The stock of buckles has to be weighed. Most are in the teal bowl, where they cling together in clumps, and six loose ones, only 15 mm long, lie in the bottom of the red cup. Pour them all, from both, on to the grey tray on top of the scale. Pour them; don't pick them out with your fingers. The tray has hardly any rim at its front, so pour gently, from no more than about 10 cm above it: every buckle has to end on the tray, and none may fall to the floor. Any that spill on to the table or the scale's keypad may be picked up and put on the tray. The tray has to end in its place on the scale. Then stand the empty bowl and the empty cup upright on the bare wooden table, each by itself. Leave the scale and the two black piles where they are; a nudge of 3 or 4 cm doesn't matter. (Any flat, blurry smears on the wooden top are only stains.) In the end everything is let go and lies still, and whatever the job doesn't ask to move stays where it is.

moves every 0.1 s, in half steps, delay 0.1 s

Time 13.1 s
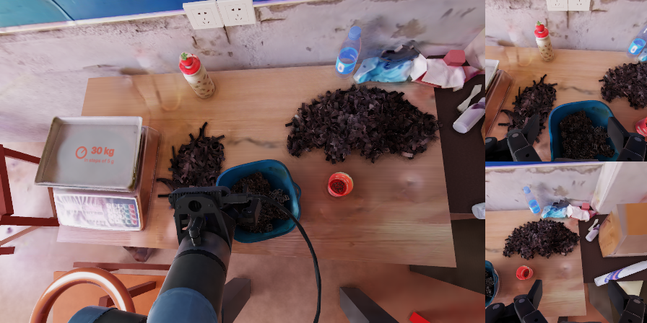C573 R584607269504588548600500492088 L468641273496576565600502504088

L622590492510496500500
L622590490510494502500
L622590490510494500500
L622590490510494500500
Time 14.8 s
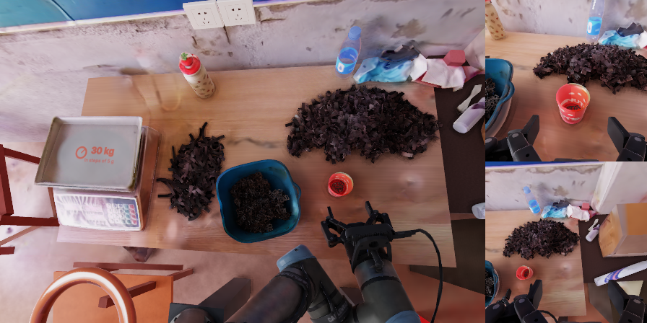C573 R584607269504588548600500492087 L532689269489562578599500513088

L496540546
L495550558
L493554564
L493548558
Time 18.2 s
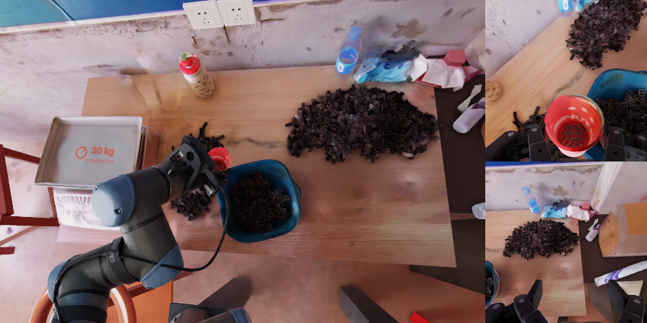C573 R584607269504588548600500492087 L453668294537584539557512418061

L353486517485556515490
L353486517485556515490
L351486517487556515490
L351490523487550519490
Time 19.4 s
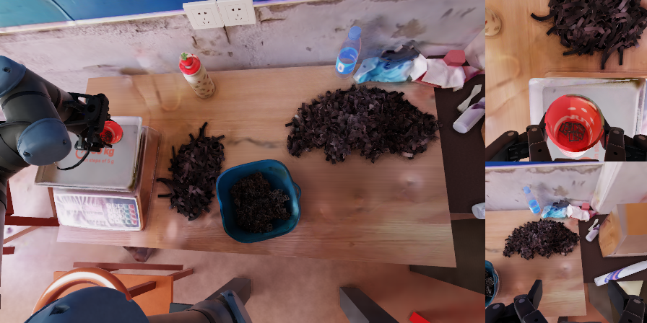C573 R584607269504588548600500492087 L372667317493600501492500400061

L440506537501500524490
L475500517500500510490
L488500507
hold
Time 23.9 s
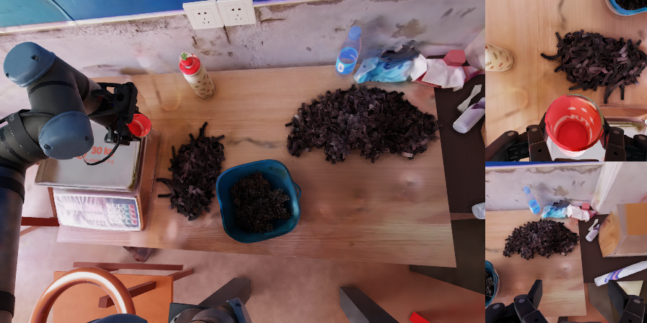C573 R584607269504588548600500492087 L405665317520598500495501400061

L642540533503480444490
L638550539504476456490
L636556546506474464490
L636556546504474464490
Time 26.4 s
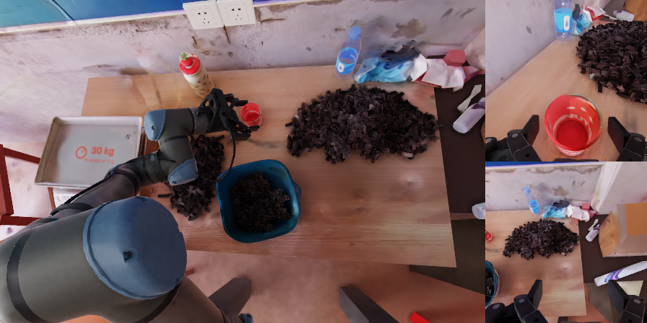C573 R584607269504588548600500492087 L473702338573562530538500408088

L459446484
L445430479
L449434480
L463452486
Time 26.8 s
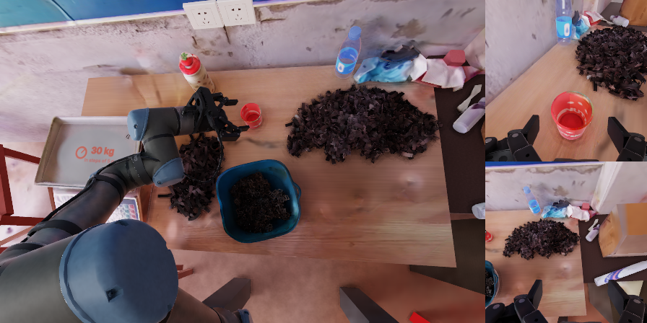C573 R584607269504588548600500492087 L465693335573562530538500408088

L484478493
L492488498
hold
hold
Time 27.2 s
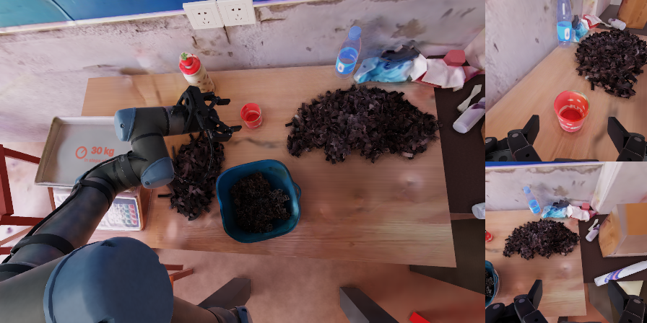C573 R584607269504588548600500492087 L462689334573562530538500408088

L502484492498500502500
L505472484494502506500
L514454453483512525492
L523446431472518539492
L526454415464524550480
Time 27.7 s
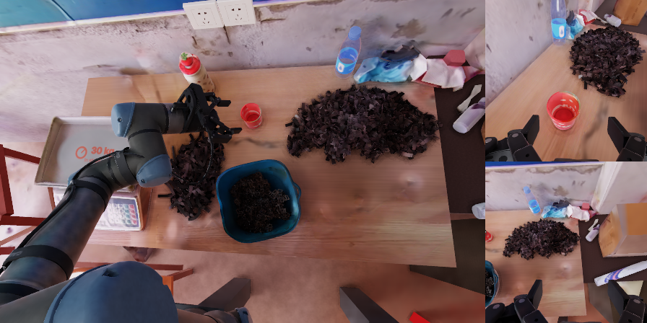C573 R584607269504588548600500492087 L464682327565573519533495406081

L524474415462524552487
L522492417463526554475
L522496419463526556486
L520500421463526554474
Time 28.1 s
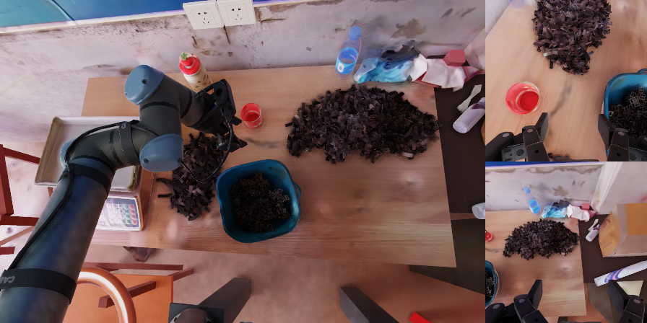C573 R584607269504588548600500492087 L468679313542591494523483404062

L522502421461526554486
L517502437470520541482
L512500455477514531494
L505500480491506514495
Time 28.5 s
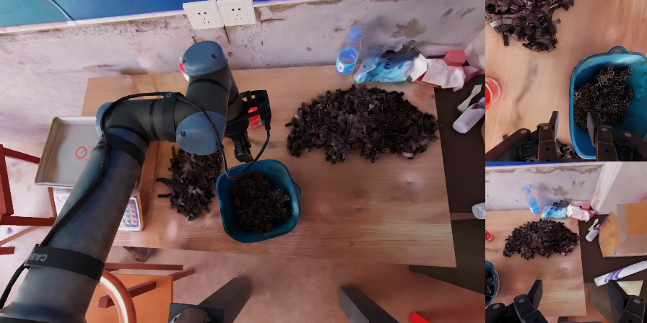C573 R584607269504588548600500492087 L471679300510595469516468407040

L504500494496502506500
hold
hold
hold
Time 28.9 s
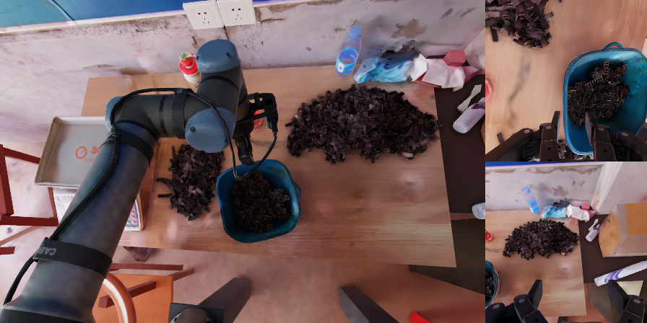C573 R584607269504588548600500492087 L472680298506594467516466407037

hold
L500514500
L500526500
L502552494
L503570488
L503574482
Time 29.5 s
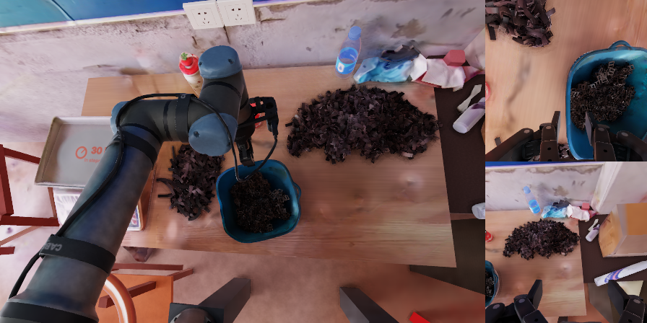C573 R584607269504588548600500492087 L472685298506594467516467407037

L505564480
L503546484
L503536486
L502520494498500500464
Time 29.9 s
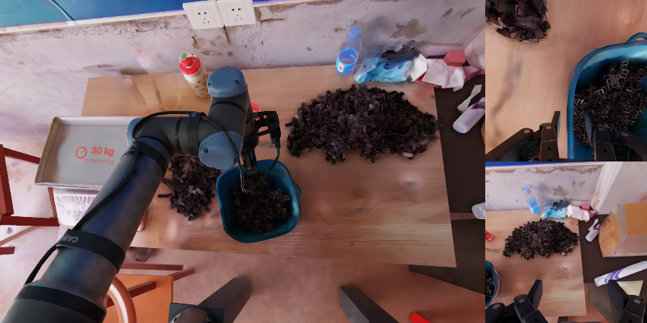C573 R584607269504588548600500492087 L472697294506594467516466407037

L502510496498500500464
L502502500500500500464
L500500500500500500479
L500500500500500500494
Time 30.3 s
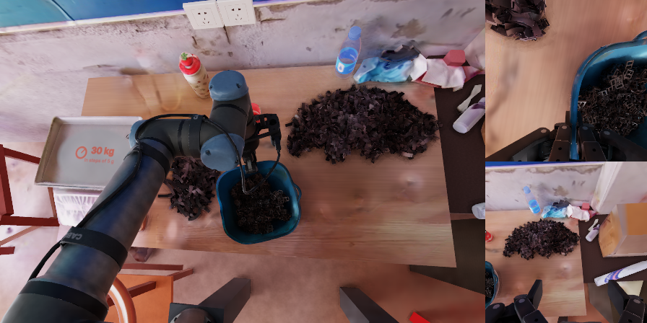C573 R584607269504588548600500492087 L473698294506594466516466407007

L500500500500500500494
L500500500500500500494
hold
hold
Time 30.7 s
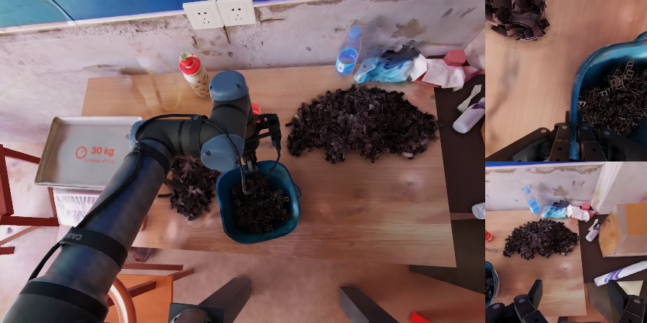C573 R584607269504588548600500492087 L473698294506594466516466407007

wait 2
L500484500
L498468502
L472432509
L447410515
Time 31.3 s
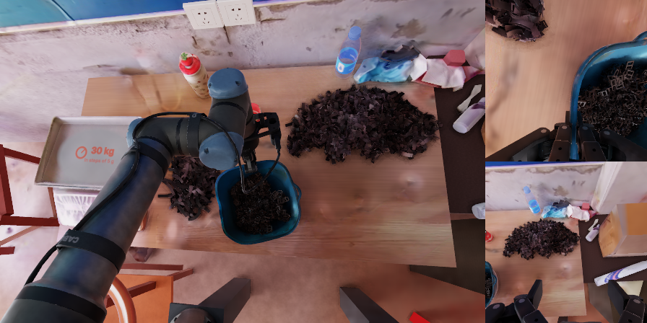C573 R584607269504588548600500492087 L472693294506594466516465408007

L407402522504506502494
L385414528506512504494
L365428533508520506494
L363434533510522508494
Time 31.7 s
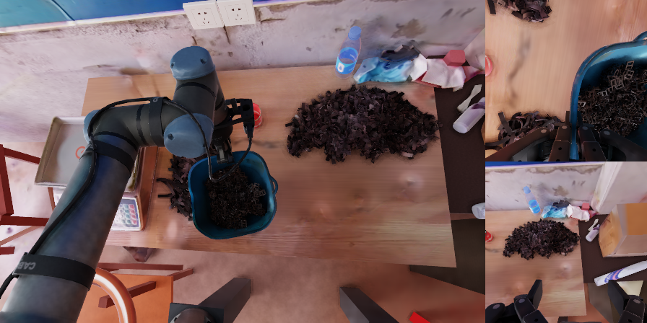C573 R584607269504588548600500492087 L456679298503595468512468406007

L361438533510524508494
L359440533510524510494
L358440535510524508494
L360442535512524509494
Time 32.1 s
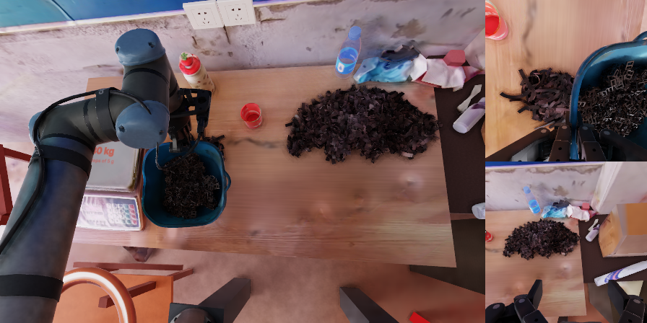C573 R584607269504588548600500492087 L430668304494596474499474404007

L360440537512524509494
L360440539514526509494
L362440549521524511494
L367440558527524513494
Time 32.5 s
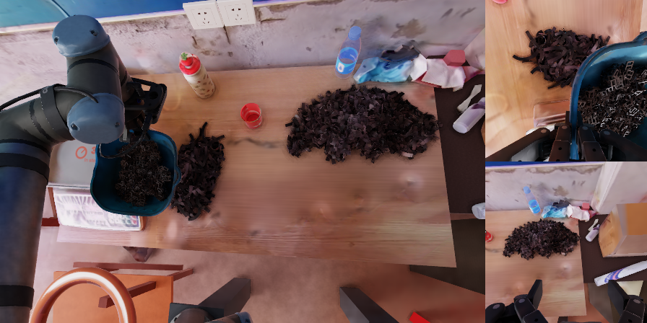C573 R584607269504588548600500492087 L405657310485598483485481403007

L373442574535522516494
L378442582541522518494
L388446595549520522494
L395448603555520521494
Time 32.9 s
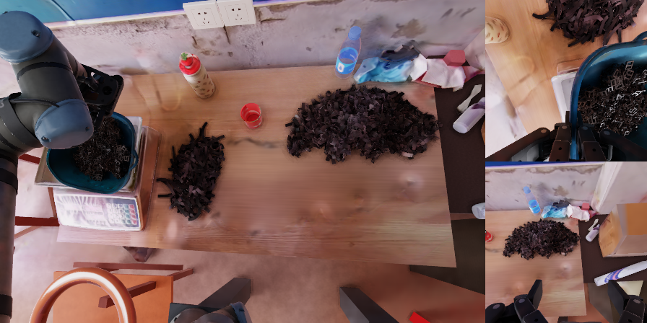C573 R584607269504588548600500492087 L382647324475596509472501404007

L409452606557518521494
L417458602555518519494
L444472575541512514494
L458482550526508509494
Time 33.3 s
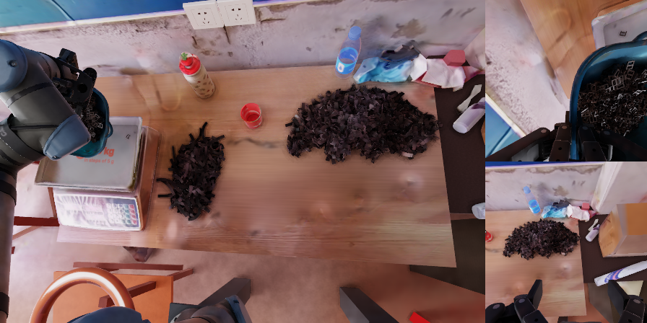C573 R584607269504588548600500492087 L366639343466583544460529413007

L483494521510502504494
L490498508
hold
hold
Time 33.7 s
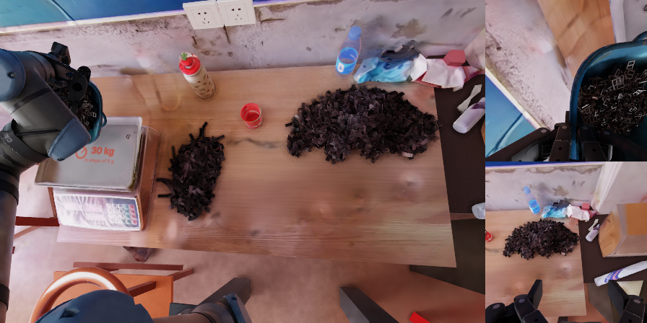C573 R584607269504588548600500492087 L362637347465579551457535417007

hold
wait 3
L502498498508504494494
L506494496515508487494
L510492490525514479494
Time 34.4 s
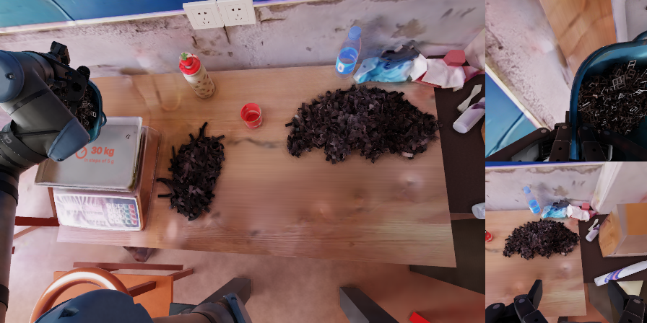C573 R584607269504588548600500492087 L362637348467578553457538418007

L511486487531516474494
L509486486533518470494
L511486485533518470494
L509486484533518472494
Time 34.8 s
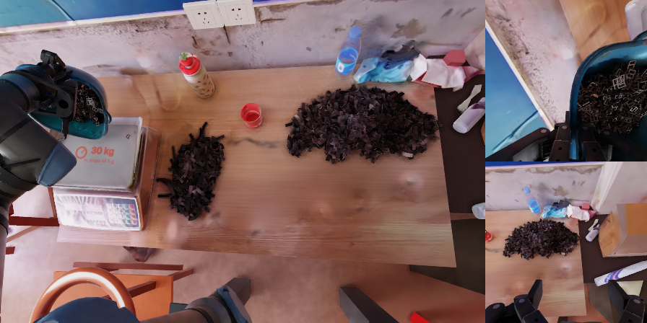C573 R584607269504588548600500492087 L364635346486570570457559432007

L509484482535516474494
L503482476535510482494
L501482472535504488494
L496484468536500494494
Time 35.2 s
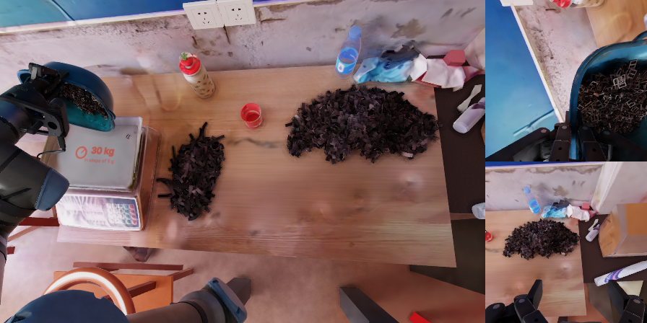C573 R584607269504588548600500492087 L365632342501554584461578450007

L496482468536500494494
L495488470530500495494
L497492472526500495494
L497498476520500495494
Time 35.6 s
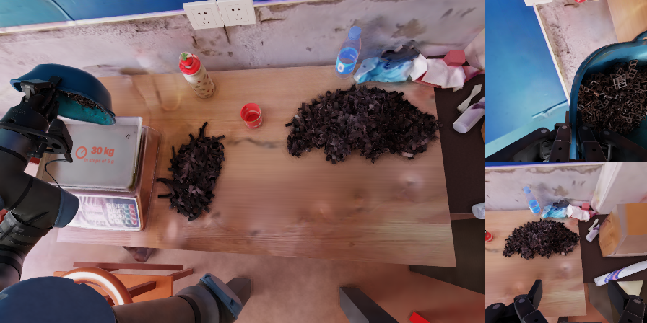C573 R584607269504588548600500492087 L364629337502535594464588468007

L499500476516500497494
L497504478512500497494
L497504478512500497494
L497506478514502497494
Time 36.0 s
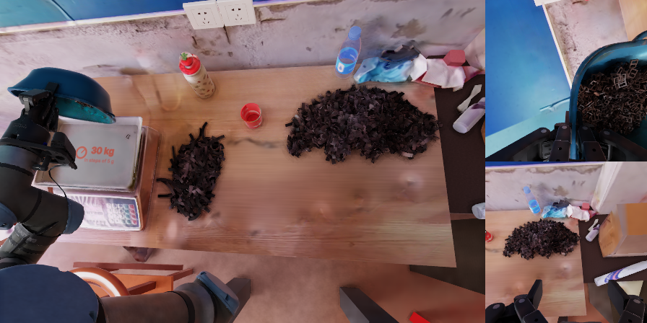C573 R584607269504588548600500492087 L364629333503525597465591477007

L499504476514502497494
L499504476514500497494
L499504476512500495494
L497504476514500497494
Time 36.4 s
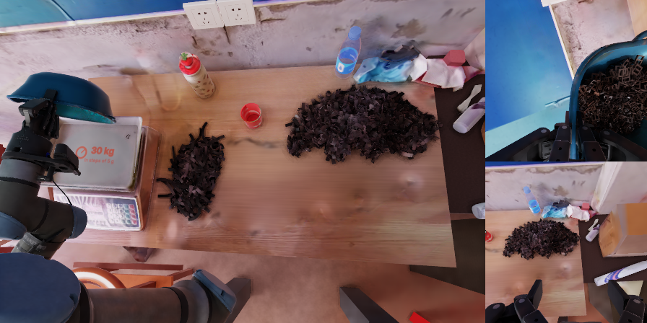C573 R584607269504588548600500492087 L363629328503515599467593487007

L497504476514500497494
L499506474514500497494
L501506474514500495494
L501506472514500497494
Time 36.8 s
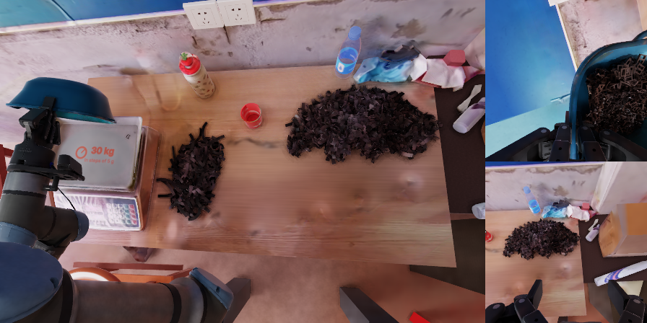C573 R584607269504588548600500492087 L362629324503507600468594494007

L501506472514500497494
L499502470514500497494
L501496472514500495494
L499488472514500497494
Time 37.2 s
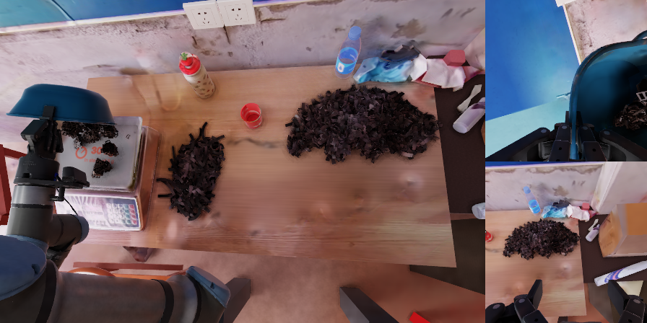C573 R584607269504588548600500492087 L362629318503497600469595504007

L499484472514500497494
L499480470514500497494
L501480472514500497494
L499474470516502497494
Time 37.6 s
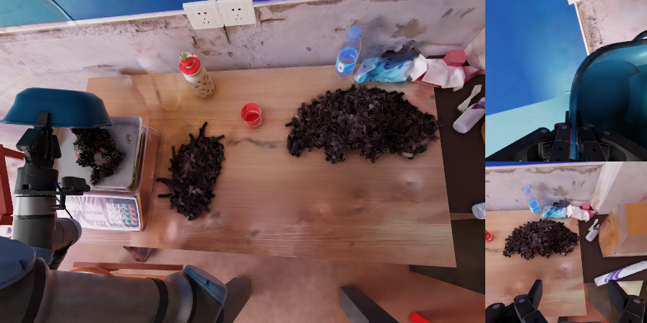C573 R584607269504588548600500492087 L362626314503489599471595512007

L498470468518502497494
L499470470516500495494
L499474474514500497494
L499482484508500498494
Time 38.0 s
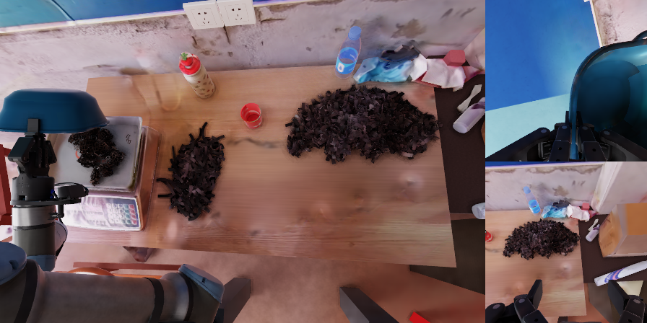C573 R584607269504588548600500492087 L362621308503478597473594522007

L500490492
hold
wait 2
L500482500
L500466500496500500494
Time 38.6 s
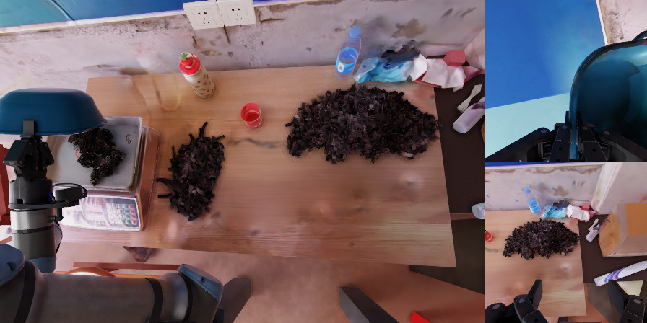C573 R584607269504588548600500492087 L362619307503476597473593524007

L512438497486496495494
L524422493475492489494
L551464486465482474494
L569520483456474462494
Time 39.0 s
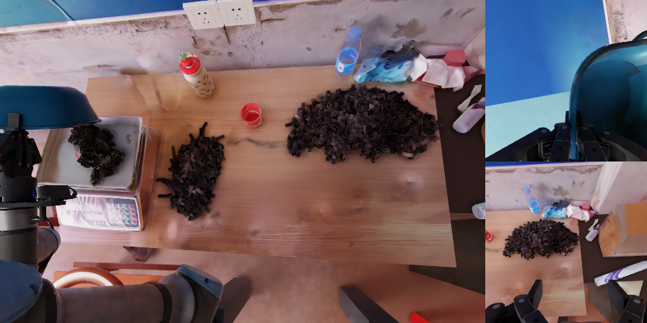C573 R584607269504588548600500492087 L365609306499486599478597513007

L585566478452468454494
L585566476452468454494
L585566476452470454494
L585566476452470452494
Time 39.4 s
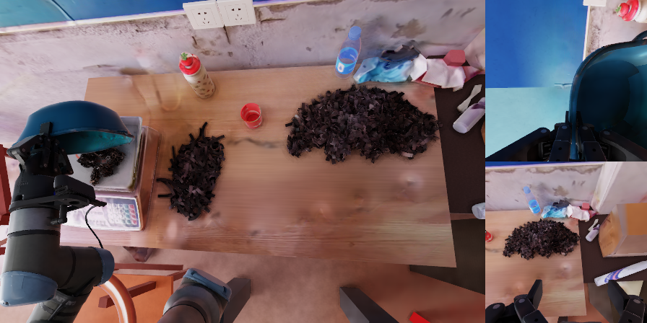C573 R584607269504588548600500492087 L379618302480519596507598482007

L585566476452470452494
L585566476452468452494
L585562476452470454494
L587562476452470454494
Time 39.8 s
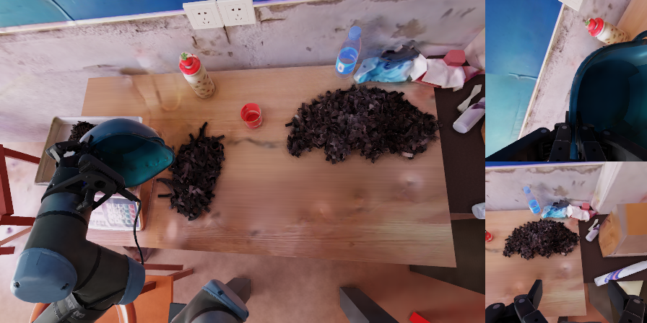C573 R584607269504588548600500492087 L394631298474554580541581458007

L585562474454470454494
L585564476454468452494
L585566474452468452494
L587564476452468452494
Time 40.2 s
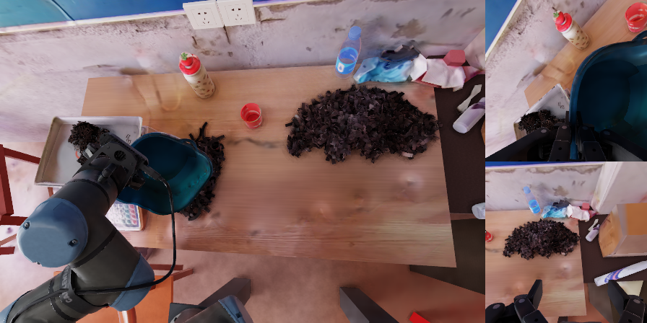C573 R584607269504588548600500492087 L409643293481582554570550449007

L587564476452470452494
L587564476452470452494
L589566476452470452494
L591566474452468452494
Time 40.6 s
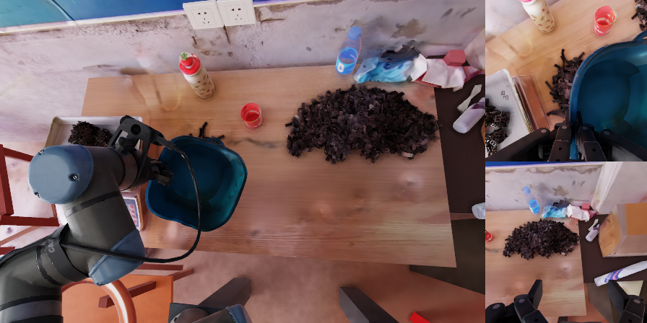C573 R584607269504588548600500492087 L425655288501597524589510455007

L599576473454468454494
L605586473456470454494
L605602473468480467494
L597610473479488479494
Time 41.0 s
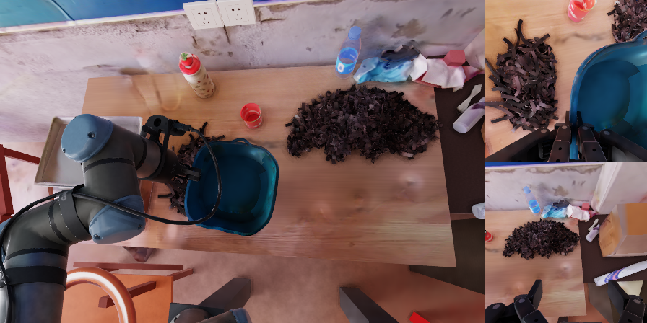C573 R584607269504588548600500492087 L443669283527596498593473476007

L577608478492496492494
L557600485496498496494
L530586493
L514578495
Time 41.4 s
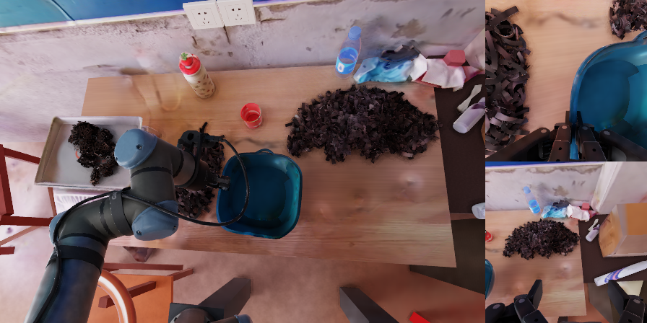C573 R584607269504588548600500492087 L456688280533594494592466481007

L502554500
L502536500
L502516500
L502508498
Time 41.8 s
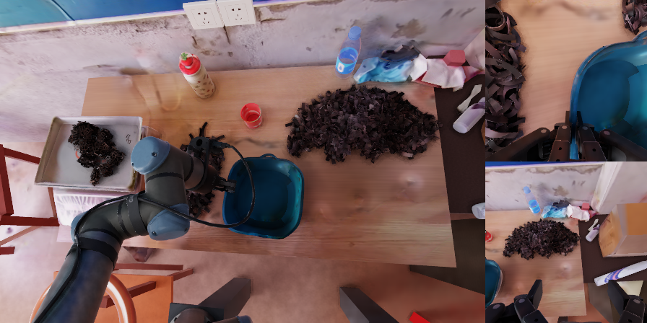C573 R584607269504588548600500492087 L457697280533594493592466481007

hold
hold
hold
L502500500500500500530
L502500500500500500530
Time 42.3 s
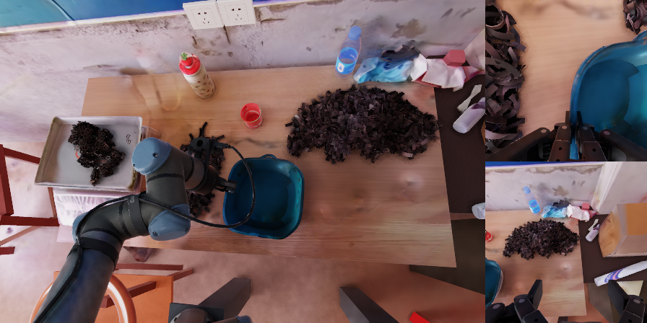C573 R584607269504588548600500492087 L457697279533594493592466481007

L500498500500500500530
L498496500500500500519
L496486502500500500507
L492476502
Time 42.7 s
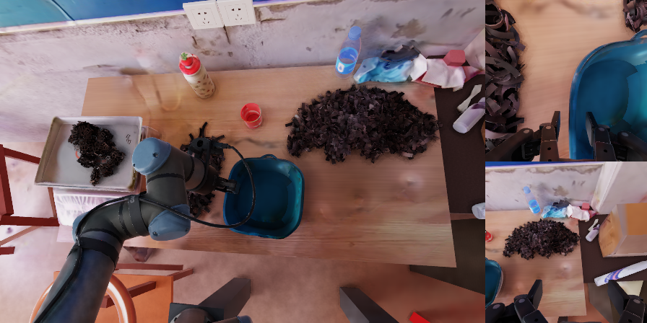C573 R584607269504588548600500492087 L457697279533594493592466481037

L482450507
L474432507
L470418509
L470420507
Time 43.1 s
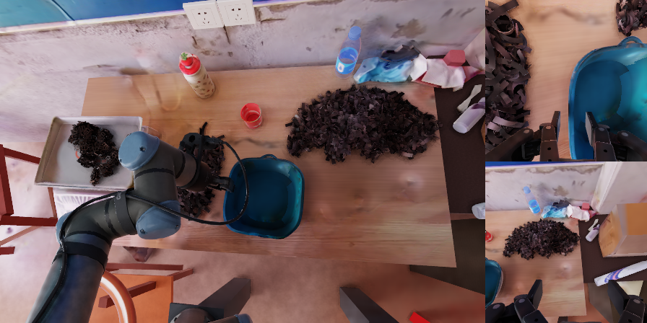C573 R584607269504588548600500492087 L454688280534594493592466481037

L476438505
L482458505
L492482502
L496490502
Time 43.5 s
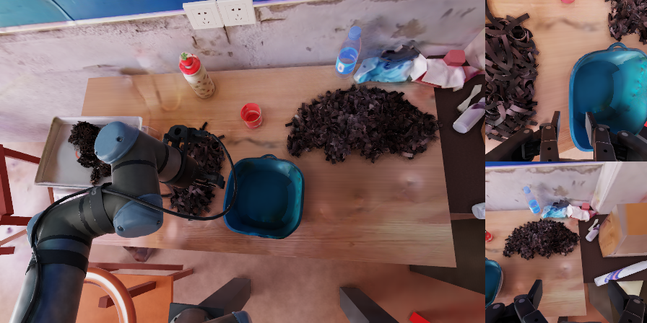C573 R584607269504588548600500492087 L450678281534594493592466481037

hold
hold
hold
hold
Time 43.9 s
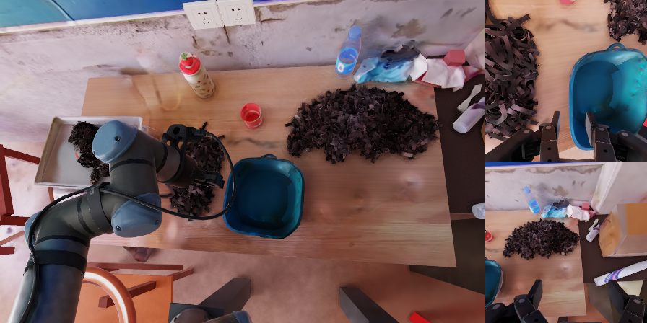C573 R584607269504588548600500492087 L450678281534594493592466481037

hold
hold
hold
hold
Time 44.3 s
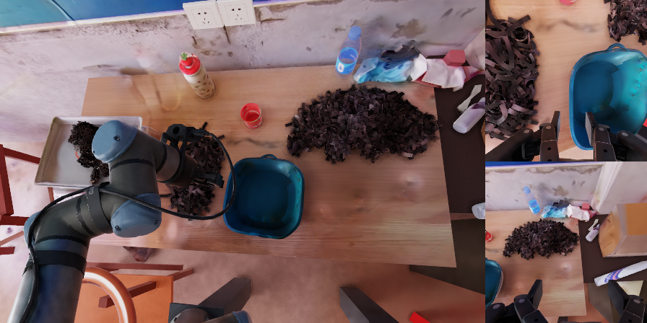C573 R584607269504588548600500492087 L450678281533594493592466481037

hold
hold
hold
hold
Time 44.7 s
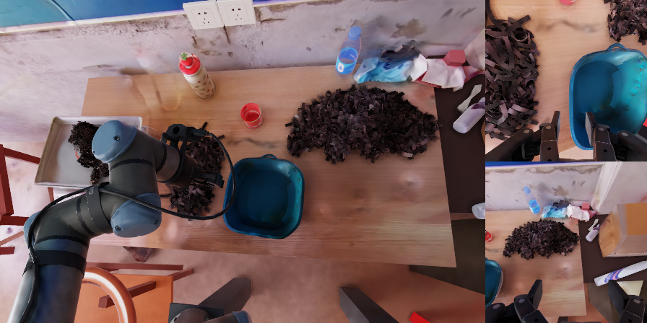C573 R584607269504588548600500492087 L450678281533594493592466481037

done
